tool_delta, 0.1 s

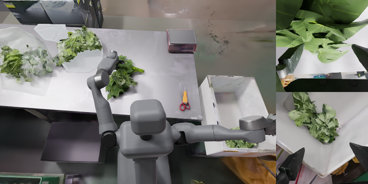R 896 1041 258, 2 100 -3, 62 1 78, 87. L -194 1173 962, 7 85 53, -98 -4 19, 88. Camera 1251, 0 88 47, 100 1 0

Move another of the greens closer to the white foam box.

R500500500500500500501 L502499508500500500500
